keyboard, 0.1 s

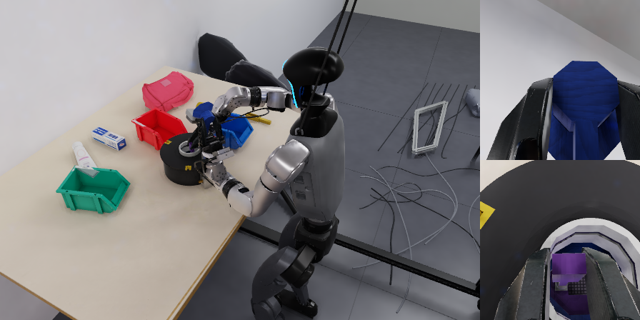R -154 771 1009, -65 66 -39, -53 -3 85, 17. L -84 601 901, -9 -98 16, 84 1 54, 32. Camera 881, 0 64 77, 100 0 0

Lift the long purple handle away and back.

R> f1 z10 L> x32
